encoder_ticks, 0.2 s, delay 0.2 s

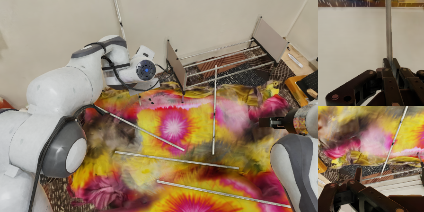R joints -4 -63 -8 -161 -3 127 -8, 349 -365 378, 48 -1 -88, 1 100 0, 88. L joints -14 20 -3 -108 71 150 -96, 727 145 232, 68 27 -68, -36 93 0, 8. Camera -2 -3 1009, 55 2 -84, 1 -100 -1
2002,1335,1962,219,2010,3488,1956,88,1890,2279,2014,817,2855,3757,951,8

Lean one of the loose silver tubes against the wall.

2002,1335,1962,219,2010,3488,1956,88,1891,2292,2021,828,2881,3763,924,0
